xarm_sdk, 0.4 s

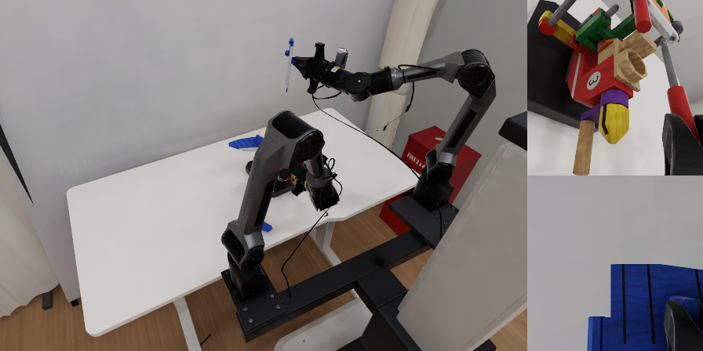R 405 -65 436, 96 28 1, -2 9 -100, 8. L 227 1 176, 88 -30 -36, 6 -70 72, 11. Camera -392 449 840, 66 -33 -68, -45 -89 0
right.set_servo_cartesian([404.8, -65.3, 435.7, -89.4, 5.5, -73.7])
right.set_gripper_position(66)
left.set_servo_cartesian([227.3, 1.3, 176.3, 116.6, -36.7, 54.6])
left.set_gripper_position(96)

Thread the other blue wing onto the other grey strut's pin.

right.set_servo_cartesian([363.9, 15.6, 392.5, -98.9, -8.1, -50.8])
right.set_gripper_position(0)
left.set_servo_cartesian([227.2, 1.3, 176.5, 116.7, -36.7, 54.7])
left.set_gripper_position(0)
